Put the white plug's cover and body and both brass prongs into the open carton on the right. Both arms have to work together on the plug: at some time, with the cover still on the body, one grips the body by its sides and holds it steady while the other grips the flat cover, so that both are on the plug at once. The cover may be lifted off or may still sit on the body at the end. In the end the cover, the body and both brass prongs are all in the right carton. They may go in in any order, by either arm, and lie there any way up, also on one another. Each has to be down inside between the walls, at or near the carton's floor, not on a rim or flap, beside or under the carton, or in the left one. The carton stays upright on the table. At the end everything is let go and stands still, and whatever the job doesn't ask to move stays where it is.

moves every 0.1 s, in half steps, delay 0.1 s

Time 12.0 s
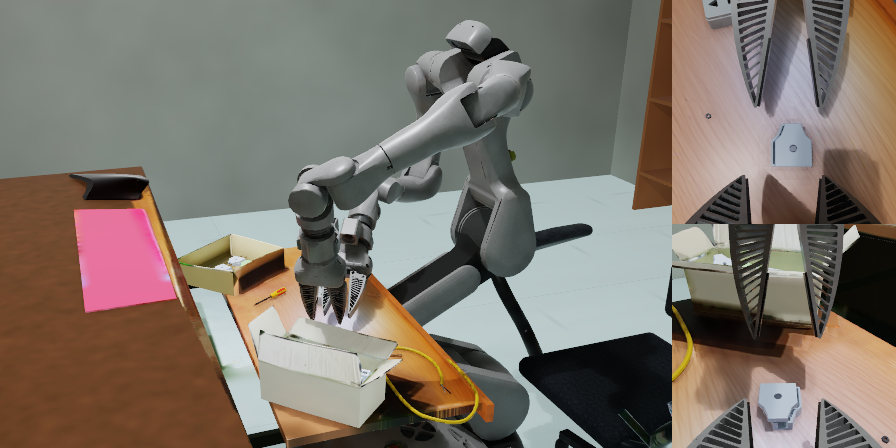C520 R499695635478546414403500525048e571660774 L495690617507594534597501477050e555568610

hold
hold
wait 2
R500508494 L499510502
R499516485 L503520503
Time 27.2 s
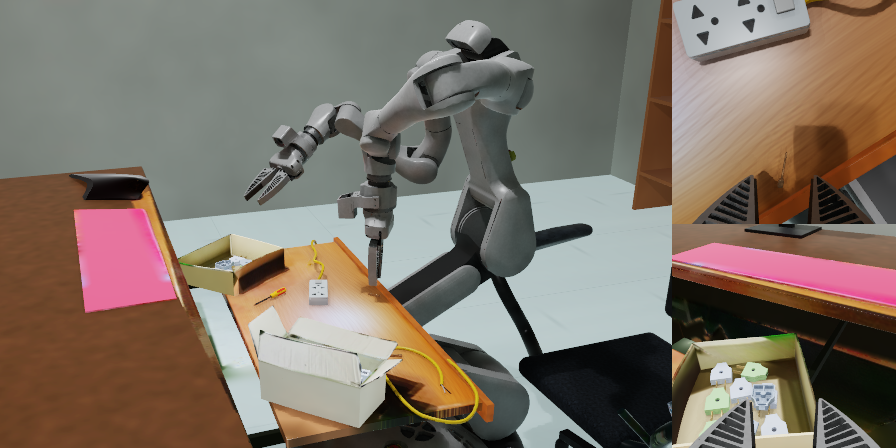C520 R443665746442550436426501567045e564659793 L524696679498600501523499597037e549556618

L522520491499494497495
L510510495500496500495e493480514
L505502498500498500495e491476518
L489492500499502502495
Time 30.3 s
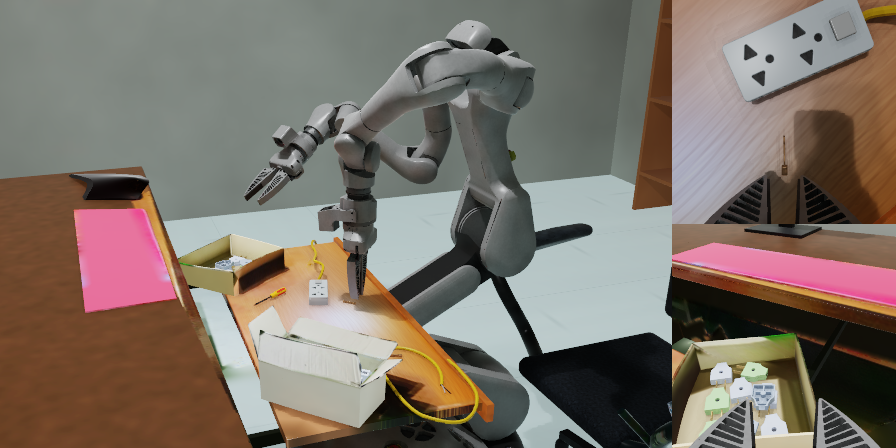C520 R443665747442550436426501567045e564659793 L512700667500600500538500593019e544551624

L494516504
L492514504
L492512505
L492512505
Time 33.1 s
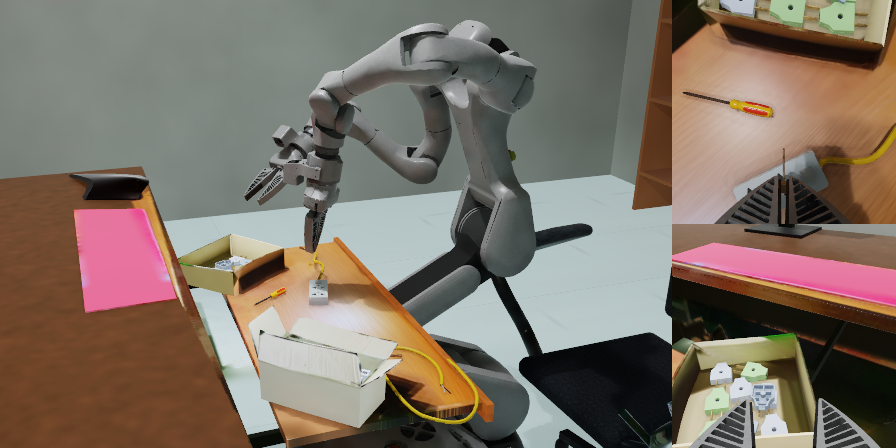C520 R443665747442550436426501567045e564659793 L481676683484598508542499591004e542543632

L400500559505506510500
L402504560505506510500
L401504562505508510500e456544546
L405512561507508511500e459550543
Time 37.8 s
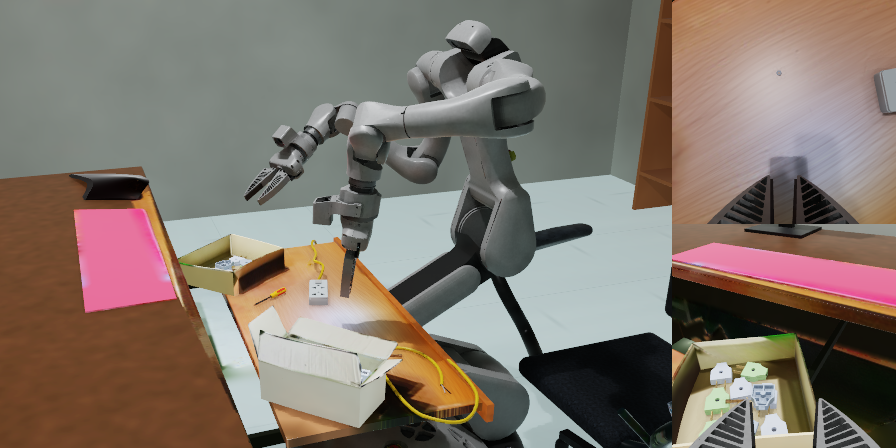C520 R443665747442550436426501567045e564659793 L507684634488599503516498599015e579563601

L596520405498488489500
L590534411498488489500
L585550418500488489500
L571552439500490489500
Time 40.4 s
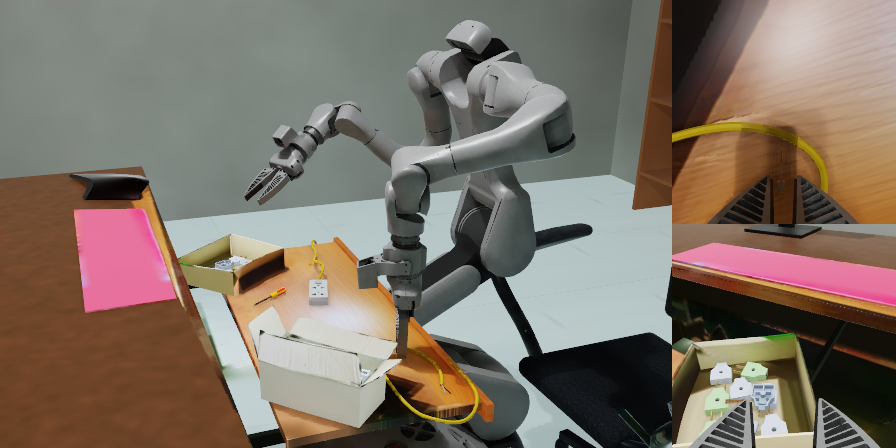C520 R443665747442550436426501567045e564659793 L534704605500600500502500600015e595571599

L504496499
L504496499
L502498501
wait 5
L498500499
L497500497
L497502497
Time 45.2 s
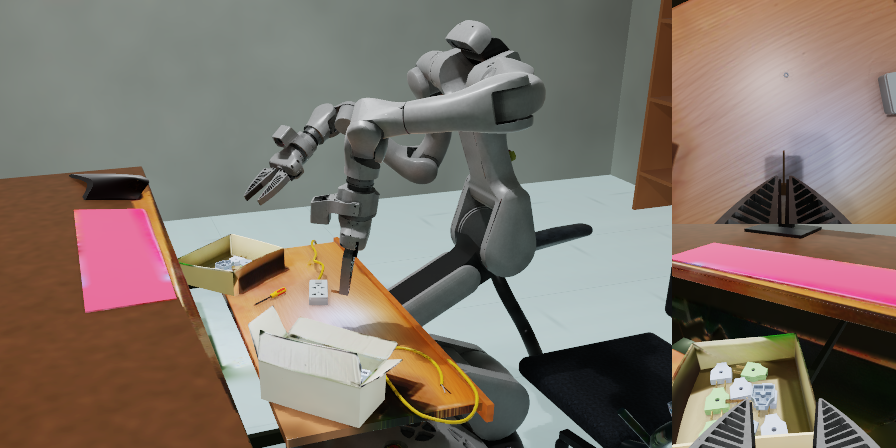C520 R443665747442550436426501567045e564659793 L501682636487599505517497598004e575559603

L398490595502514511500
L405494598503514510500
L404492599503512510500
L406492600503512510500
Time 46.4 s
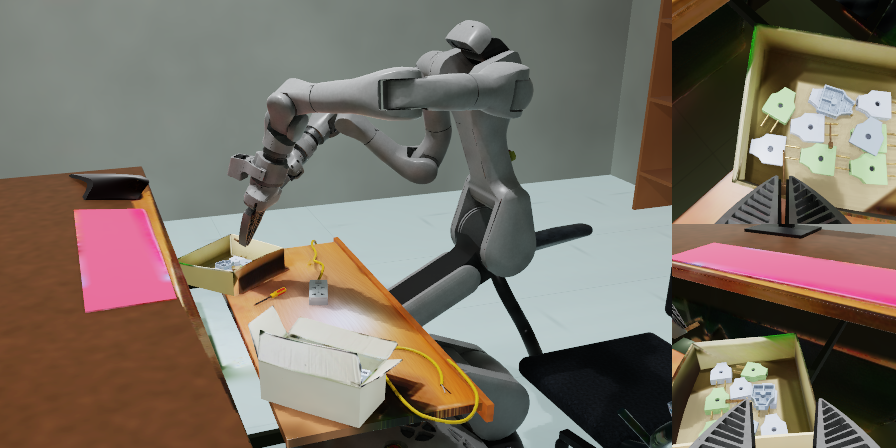C520 R443665747442550436426501567045e564659793 L441676692466593517542499591004e531563637

L465578543504512508500
L485594524502510507500
L494582511502506505500e495564496
L497560509503504503500e499554496
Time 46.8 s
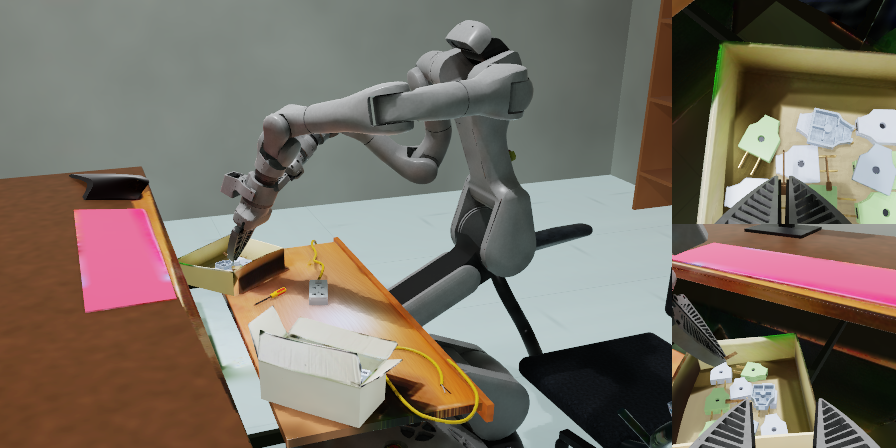C520 R443665747442550436426501567045e564659793 L433690699462590520549501587004e527572644

L503546503
L502532501
L499516502
L499506502
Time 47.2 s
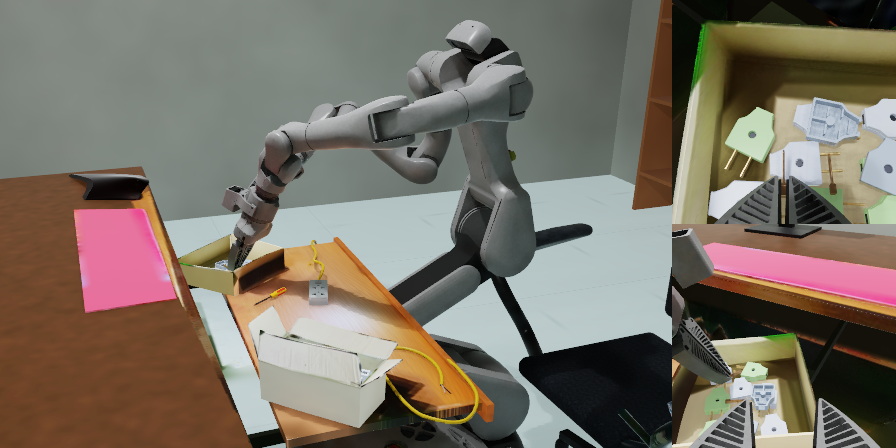C520 R443665747442550436426501567045e564659793 L433698700461590522550501587004e526578643

hold
hold
hold
L498500499500500500513
L498500499500500500513
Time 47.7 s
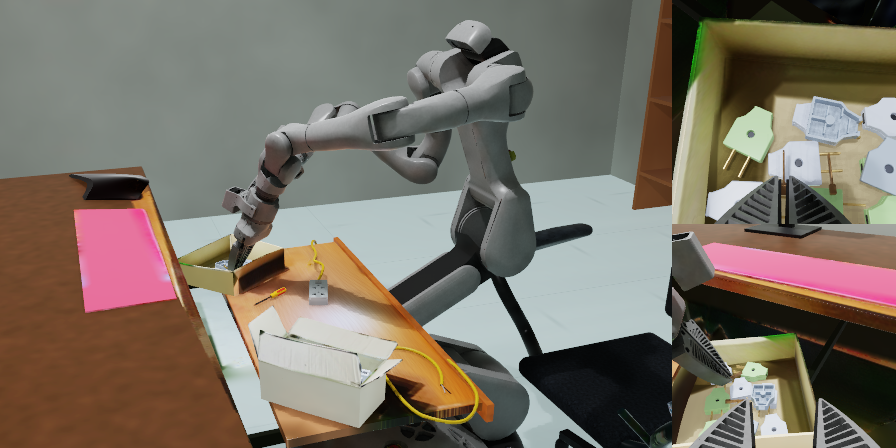C520 R443665747442550436426501567045e564659793 L433699700461590522550501587006e526579644

L500500500500500500507
hold
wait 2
L503486499
L505472498501500503500
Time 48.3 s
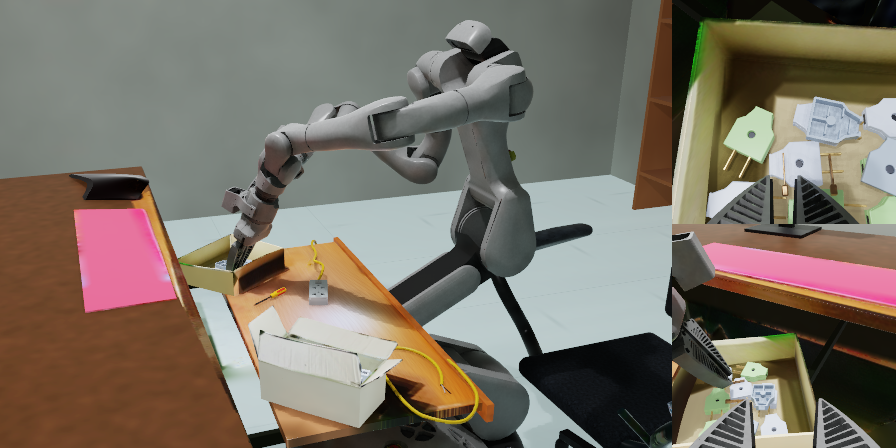C520 R443665747442550436426501567045e564659793 L433698700461590522550500587015e527578643

L512436490502500505500
L518410485504500508500
L539400469505500510500
L562404457507500511500
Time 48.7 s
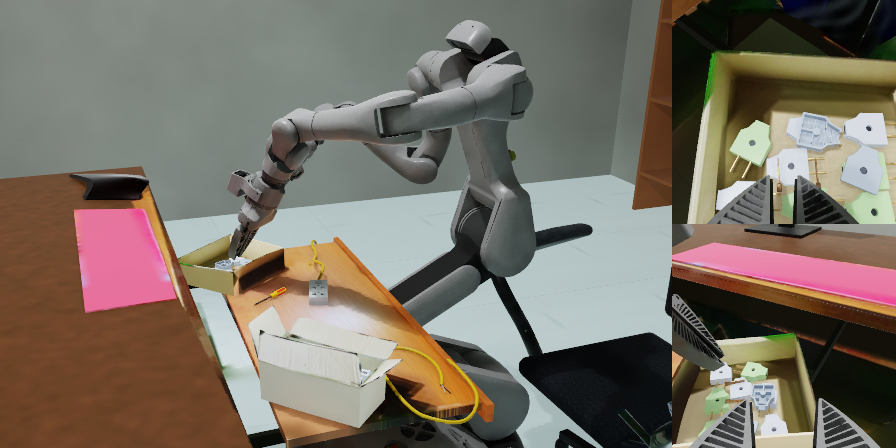C520 R443665747442550436426501567045e564659793 L436685700457587525550500586015e532574633

L583428447507498511500e598500387
L593450444507498511500e611514393
L598486448503498503500
L574486454502498505500
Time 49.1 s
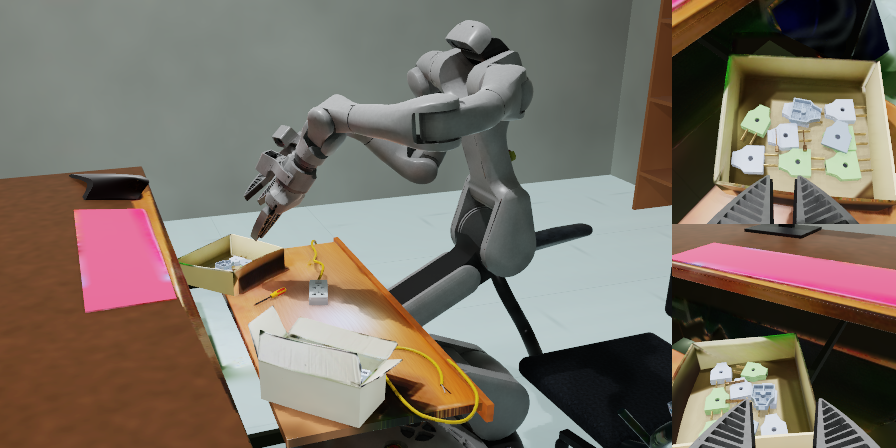C520 R443665747442550436426501567045e564659793 L453671692451582529551500586015e549572614

L544486473
L528492480
L512494491
L501496496
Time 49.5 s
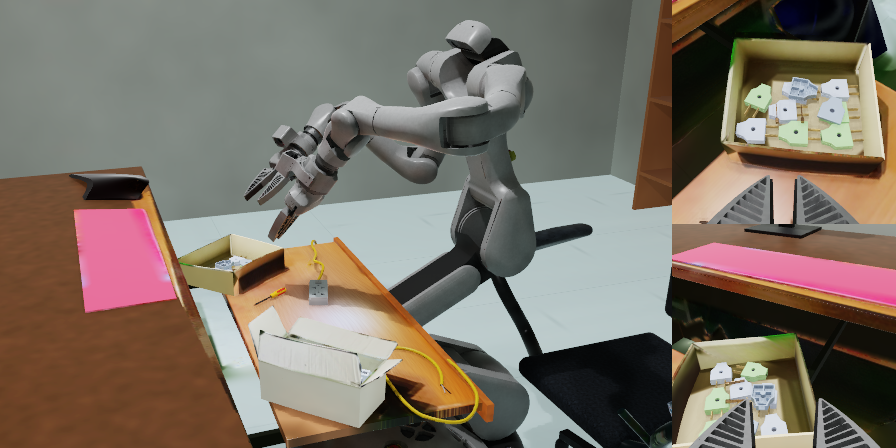C520 R443665747442550436426501567045e564659793 L462669687449581529550500586015e560572607

hold
Le505506498
Le505506498
L508508496
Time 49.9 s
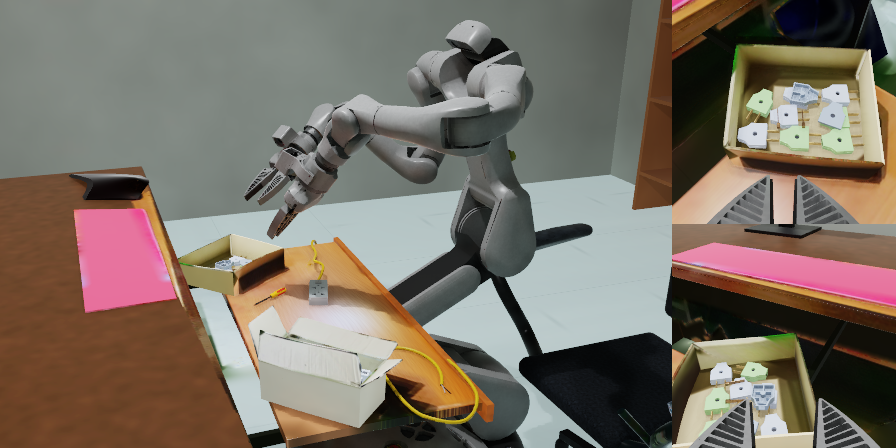C520 R443665747442550436426501567045e564659793 L461668687448580529550501586015e561572606

L503504497
hold
hold
hold
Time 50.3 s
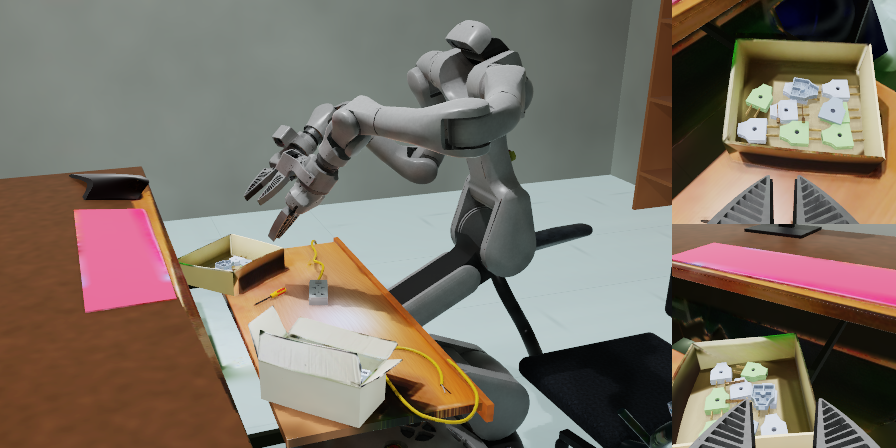C520 R443665747442550436426501567045e564659793 L462669686449581529550500587015e561573606

hold
hold
hold
hold
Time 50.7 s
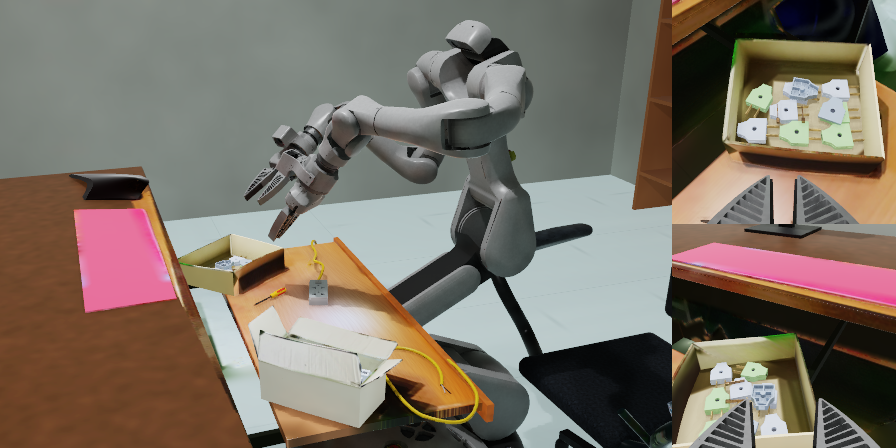C520 R443665747442550436426501567045e564659793 L462669686449581529550500587015e561573606

hold
hold
hold
hold
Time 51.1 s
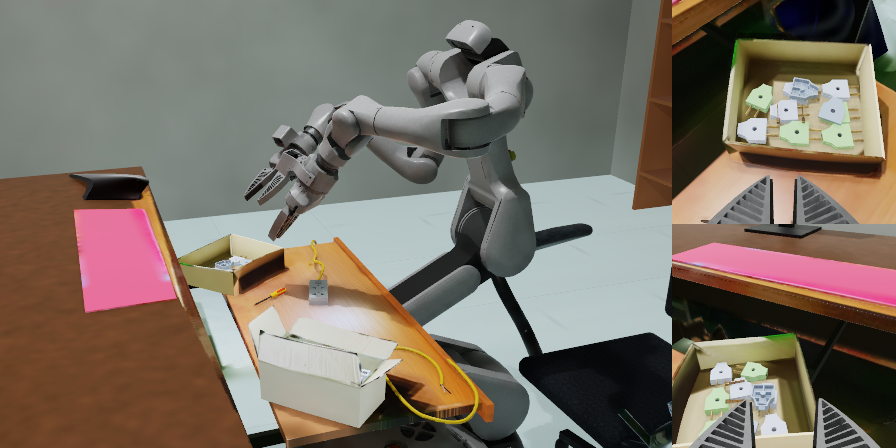C520 R443665747442550436426501567045e564659793 L462669686449581529550500587015e561573606

hold
hold
hold
hold
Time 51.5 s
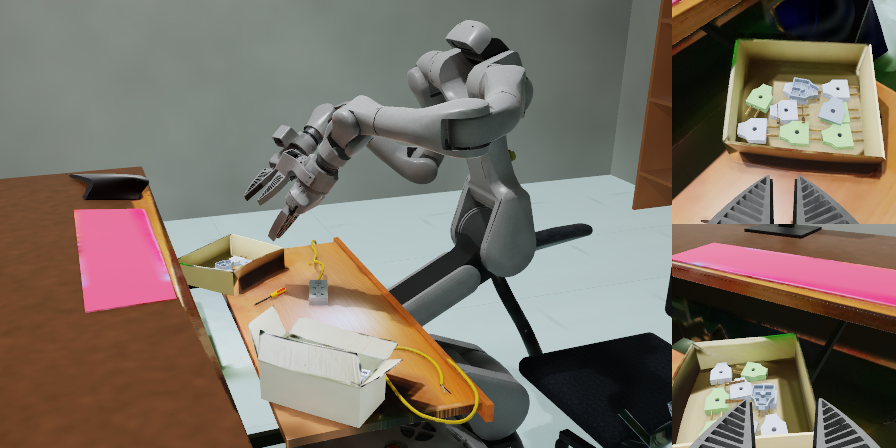C520 R443665747442550436426501567045e564659793 L462669686449581529550500587015e561573606

done
